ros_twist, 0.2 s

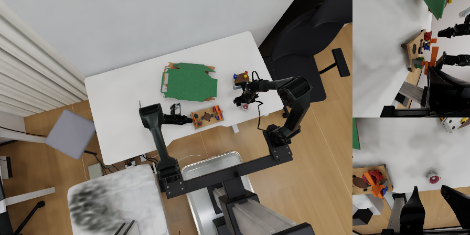R 240 -237 98, -12 -2 -99, -6 -100 2, 58. L 234 102 82, -23 -87 -44, -11 -42 90, 0. Camera 42 257 1255, 20 -6 -98, -29 -96 0

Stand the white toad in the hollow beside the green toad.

right_twist: {linear: {x: 0.004, y: -0.057, z: -0.020}, angular: {x: 0.07, y: 0.25, z: -0.64}}
right_gripper: {position: 0.058}
left_twist: {linear: {x: 0.000, y: 0.000, z: 0.000}, angular: {x: 0.00, y: 0.00, z: 0.00}}
left_gripper: {position: 0.000}
